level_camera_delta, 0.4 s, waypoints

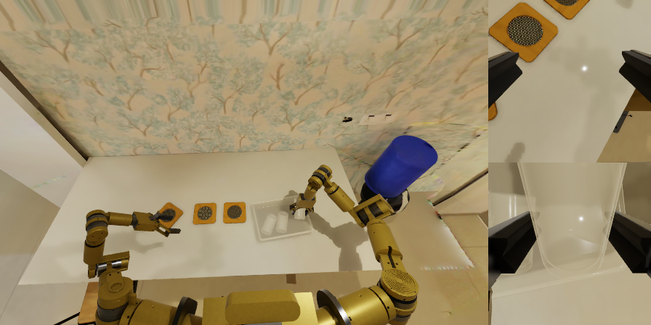R 305 1173 546, 0 100 7, 100 0 -8, 62. L -371 1047 430, 58 78 23, 61 -22 -76, 91. Camera 1281, -2 78 62, 100 2 0

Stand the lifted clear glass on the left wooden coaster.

R440470550539487497490 L500500500500500500500
